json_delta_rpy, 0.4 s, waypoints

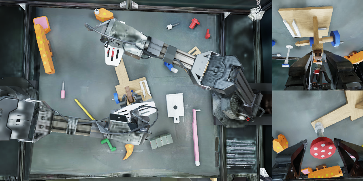R 200 48 120, 0 -1 -100, -99 15 0, 62. L 28 -8 114, 49 13 -86, -30 95 -2, 22. Camera 10 10 846, 5 -6 -100, 1 -100 6

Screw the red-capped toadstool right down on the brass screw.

{"right": {"position": {"x": -0.7, "y": -0.4, "z": 6.8}, "rotation": {"roll": 0.1, "pitch": -0.2, "yaw": 44.5}, "grip": 1.00}, "left": {"position": {"x": 2.0, "y": 1.2, "z": -6.5}, "rotation": {"roll": 0.7, "pitch": 0.6, "yaw": 0.9}, "grip": 0.00}}
